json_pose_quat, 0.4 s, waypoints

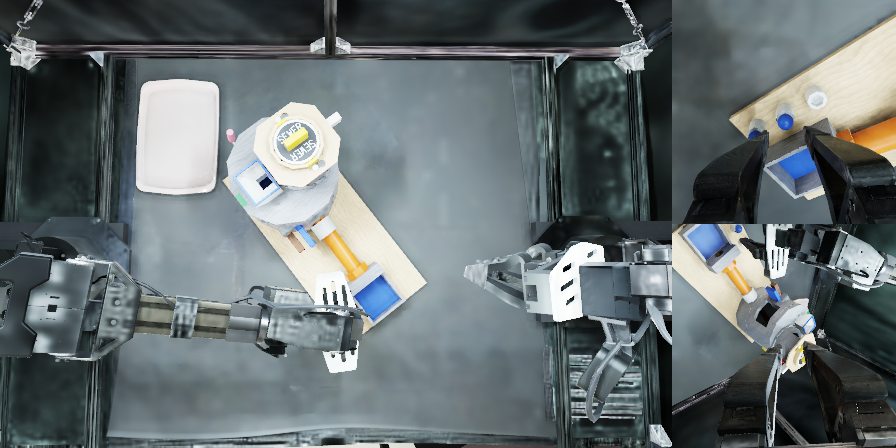R 3 -164 352, 1 68 -73, -18 72 67, 18. L -75 -17 55, 0 -2 -100, 99 14 -1, 30. Camera 7 6 846, 10 -2 -99, 0 -100 2
{"right": {"position": [0.003, -0.164, 0.352], "rotation": [0.036, -0.082, 0.926, 0.367], "gripper": 0.018}, "left": {"position": [-0.075, -0.017, 0.055], "rotation": [0.005, 0.657, 0.754, -0.008], "gripper": 0.030}}

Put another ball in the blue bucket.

{"right": {"rotation": [0.036, -0.081, 0.927, 0.364]}, "left": {"position": [-0.075, -0.015, 0.041], "rotation": [0.001, 0.657, 0.754, 0.000]}}
